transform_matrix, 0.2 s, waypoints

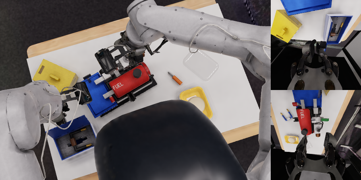R 454 -48 244, -1 25 -97, 97 22 5, 60. L 348 214 160, 1 0 -100, -99 -12 -1, 0. Camera 140 21 1270, 19 -6 -98, -29 -96 0
right matrix: -0.222 0.975 -0.007 0.454 0.942 0.217 0.255 -0.048 0.250 0.051 -0.967 0.244; gripper: 0.060
left matrix: 0.120 -0.993 0.009 0.348 -0.993 -0.120 -0.004 0.214 0.005 -0.008 -1.000 0.160; gripper: 0.000

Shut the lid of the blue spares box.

right matrix: -0.206 0.979 -0.004 0.437 0.952 0.201 0.232 -0.066 0.228 0.044 -0.973 0.232; gripper: 0.080
left matrix: 0.120 -0.993 0.004 0.335 -0.993 -0.120 -0.004 0.214 0.005 -0.004 -1.000 0.158
